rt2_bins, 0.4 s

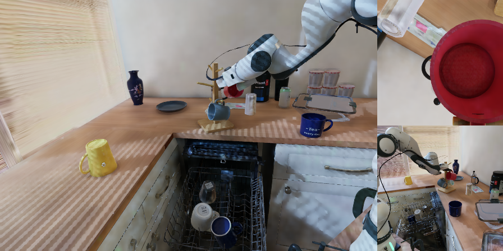R 732 -117 255, 86 -37 -34, 26 91 -33, 13. Camera -60 605 478, 79 -46 -40, -53 -85 -7

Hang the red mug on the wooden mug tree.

0 131 136 125 128 128 128 255
